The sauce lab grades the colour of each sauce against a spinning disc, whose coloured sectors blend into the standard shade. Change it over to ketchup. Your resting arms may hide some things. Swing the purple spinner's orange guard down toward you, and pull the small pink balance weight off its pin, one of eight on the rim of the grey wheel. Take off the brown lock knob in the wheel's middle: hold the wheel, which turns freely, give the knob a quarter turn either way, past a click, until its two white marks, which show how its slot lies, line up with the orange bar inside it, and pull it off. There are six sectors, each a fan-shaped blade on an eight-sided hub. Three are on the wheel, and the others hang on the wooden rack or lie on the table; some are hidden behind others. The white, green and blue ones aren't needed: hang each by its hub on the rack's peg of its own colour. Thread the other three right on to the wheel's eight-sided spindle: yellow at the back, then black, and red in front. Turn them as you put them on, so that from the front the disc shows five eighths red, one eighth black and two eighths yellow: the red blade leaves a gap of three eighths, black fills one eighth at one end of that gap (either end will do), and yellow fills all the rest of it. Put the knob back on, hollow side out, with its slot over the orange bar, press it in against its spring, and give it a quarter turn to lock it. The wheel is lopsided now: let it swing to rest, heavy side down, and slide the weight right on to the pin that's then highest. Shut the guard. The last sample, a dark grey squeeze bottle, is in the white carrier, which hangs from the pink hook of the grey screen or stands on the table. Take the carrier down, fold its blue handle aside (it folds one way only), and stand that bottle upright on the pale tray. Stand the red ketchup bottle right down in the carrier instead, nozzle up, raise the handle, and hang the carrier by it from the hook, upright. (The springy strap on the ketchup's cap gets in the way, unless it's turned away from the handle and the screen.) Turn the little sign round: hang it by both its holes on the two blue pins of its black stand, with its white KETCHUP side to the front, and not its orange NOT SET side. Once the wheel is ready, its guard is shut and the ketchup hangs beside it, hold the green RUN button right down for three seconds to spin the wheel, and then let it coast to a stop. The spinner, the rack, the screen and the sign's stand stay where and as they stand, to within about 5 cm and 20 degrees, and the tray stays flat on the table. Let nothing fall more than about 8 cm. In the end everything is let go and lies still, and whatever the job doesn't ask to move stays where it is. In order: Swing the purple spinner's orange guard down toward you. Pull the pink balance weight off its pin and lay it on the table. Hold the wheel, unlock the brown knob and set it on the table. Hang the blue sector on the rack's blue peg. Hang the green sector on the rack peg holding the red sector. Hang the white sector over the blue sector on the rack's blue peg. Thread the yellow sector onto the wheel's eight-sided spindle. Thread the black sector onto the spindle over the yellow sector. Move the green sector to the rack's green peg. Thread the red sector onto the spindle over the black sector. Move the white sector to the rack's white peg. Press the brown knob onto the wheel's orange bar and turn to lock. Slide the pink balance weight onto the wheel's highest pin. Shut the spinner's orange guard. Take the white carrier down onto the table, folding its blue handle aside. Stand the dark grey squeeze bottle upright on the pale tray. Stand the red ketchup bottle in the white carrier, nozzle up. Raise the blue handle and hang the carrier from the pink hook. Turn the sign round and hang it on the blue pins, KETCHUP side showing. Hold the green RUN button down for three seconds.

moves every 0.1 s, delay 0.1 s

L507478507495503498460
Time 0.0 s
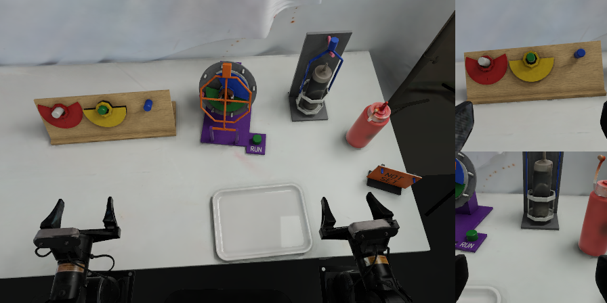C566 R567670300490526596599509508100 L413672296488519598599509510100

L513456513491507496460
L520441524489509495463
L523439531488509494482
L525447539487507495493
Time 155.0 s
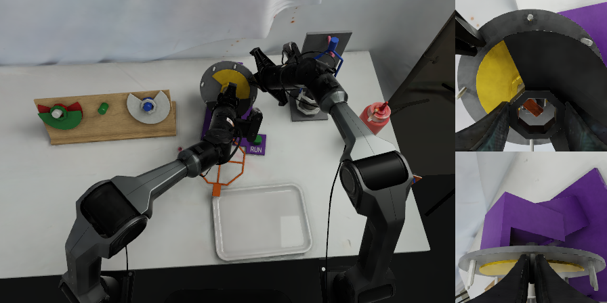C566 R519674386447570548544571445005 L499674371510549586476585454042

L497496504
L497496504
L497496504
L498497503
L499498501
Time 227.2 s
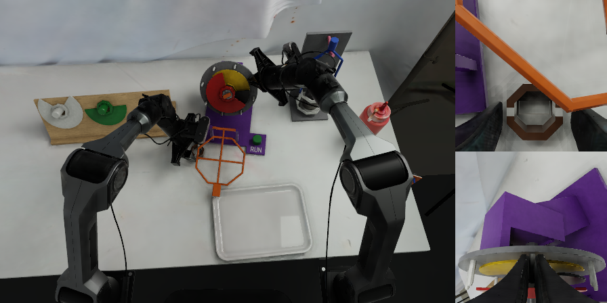C566 R519674386447570548544571445005 L475717352535593493478501403054

L502502501
L502502501
L502502501
hold
L501501500500501500475
L500500500500501500475
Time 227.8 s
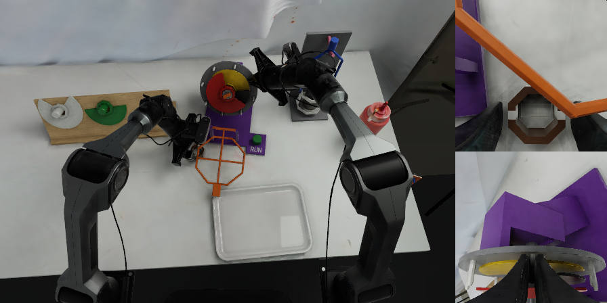C566 R519674386447570548544571445005 L476717353535594494477502403044

L500500500500500500485
L500500500500500500489
L500500500500500500489
L500500500500500500489
L496495499
L493490498
L483490487
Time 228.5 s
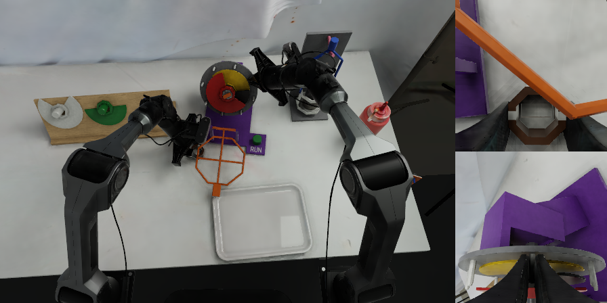C566 R519674386447570548544571445005 L476717352535594494477502403040

L474490477
L468492472
L468494475
L477494484
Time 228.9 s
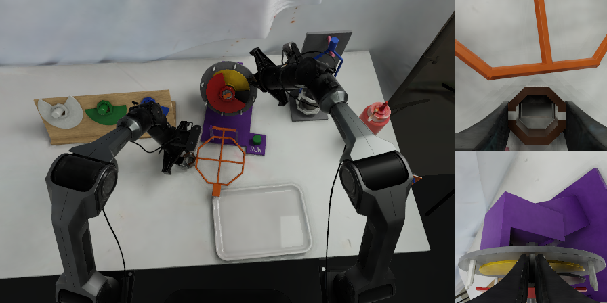C566 R519674386447570548544571445005 L466715342534593491476500403040

L484499490
L489503493
L492505496
L494504500
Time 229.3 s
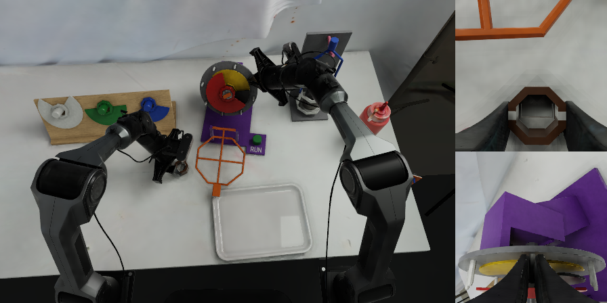C566 R519674386447570548544571445005 L464717338535593492476500403040

L496500503
L497500503
L497500502501498500519
L496500502501498500519
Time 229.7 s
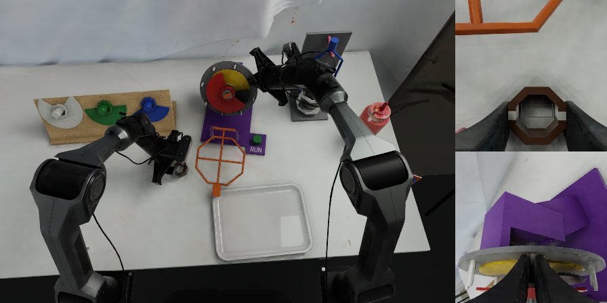C566 R519674386447570548544571445005 L464717339535593493476501403044

L496499502501499500514
L497498502
L498498502
L499498501
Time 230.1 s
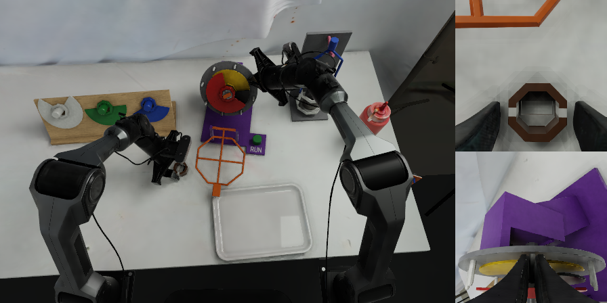C566 R519674386447570548544571445005 L463717339535593493477502403057

hold
L499492501502500505500
L498486500503501511500
L499484500505500517500
L502484499506501521500
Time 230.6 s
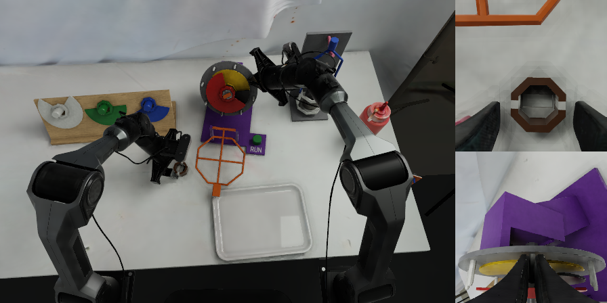C566 R519674386447570548544571445005 L462714339527596496477503403057

L504485499506501523500
L503486499506500525500
L501490500504500517500
L500493500502500510500
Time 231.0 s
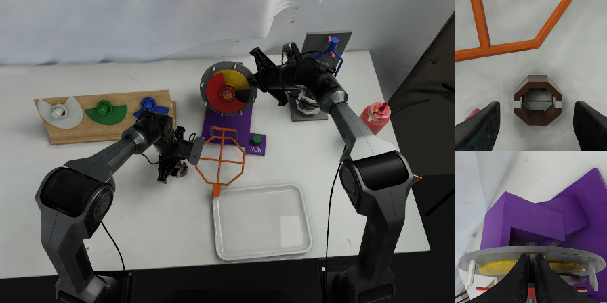C566 R519674386447570548544571445005 L464710339504600502475503403057

L499496501501500504500
L500497501
L500498501
L501498501
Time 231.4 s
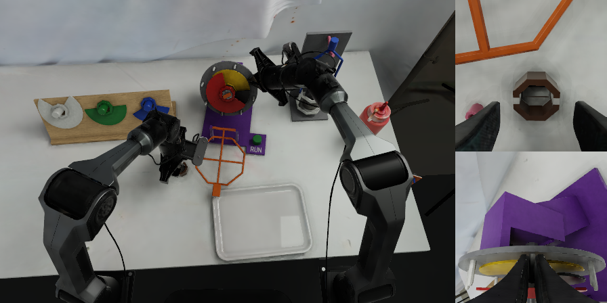C566 R519674386447570548544571445005 L463710339501600502476502403057

L501498501
L501498501
hold
hold
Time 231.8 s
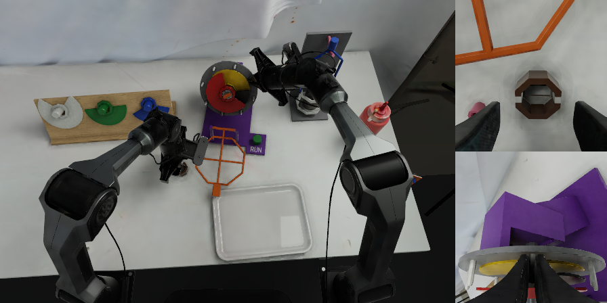C566 R519674386447570548544571445005 L463709339500600503476503403057

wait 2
L500513499
L501525499
L501527499
L500525498
L500516498
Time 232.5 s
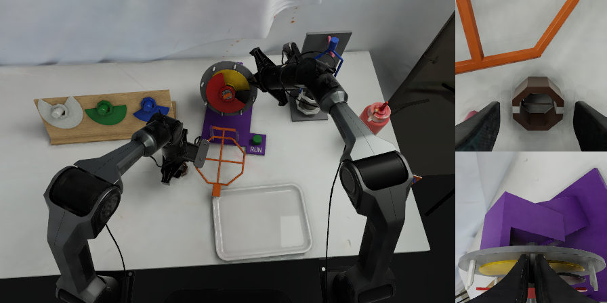C566 R519674386447570548544571445005 L463714339500600503475502403057

L500512498
L500509498
L499508498
L499507498
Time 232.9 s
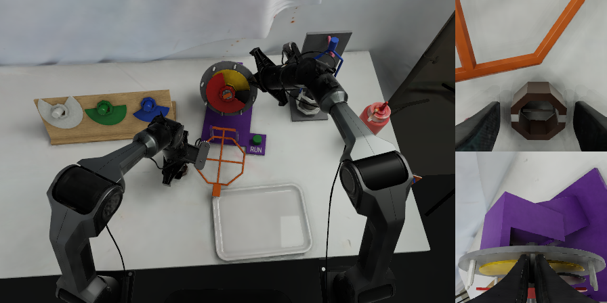C566 R519674386447570548544571445005 L464715339500600503475503403057

L499507498
L499507498
L499506498
L499504499499500500471
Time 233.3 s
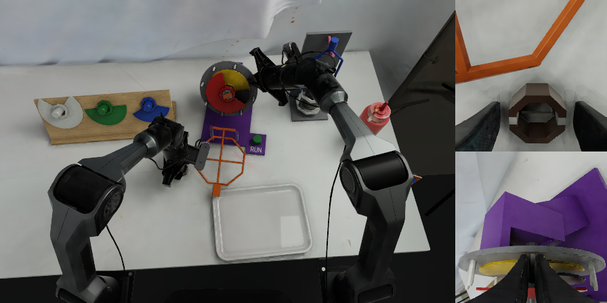C566 R519674386447570548544571445005 L463717339500600502475502403057

L500502499500500500471
L500500500500500500482
L500500500500500499489
L500500500500500499489
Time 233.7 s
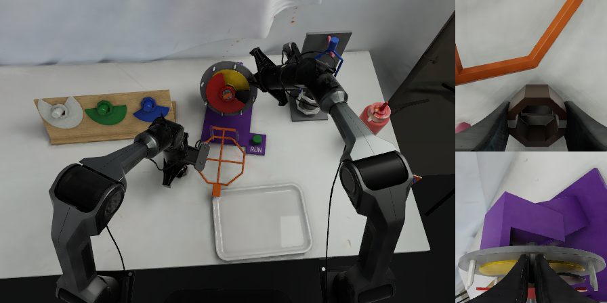C566 R519674386447570548544571445005 L463717338500600502475502403040

L500500500500500500489
L501493499
L500487500
L498478507505503503490
L497469515509506506490
L498469524515509509490
L499473530518511511490
L501476532520512511490
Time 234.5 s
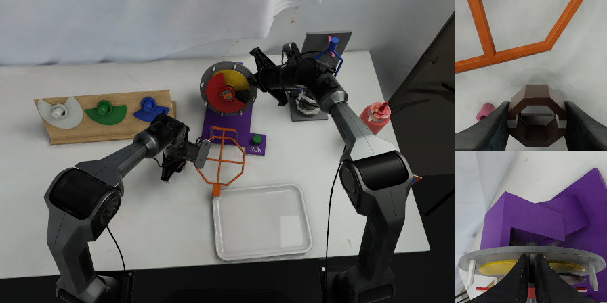C566 R519674386447570548544571445005 L463709343493599513467510406040

L504476534521513510490
L509473535522513508490
L513470536522513507490
L517467535522514506490
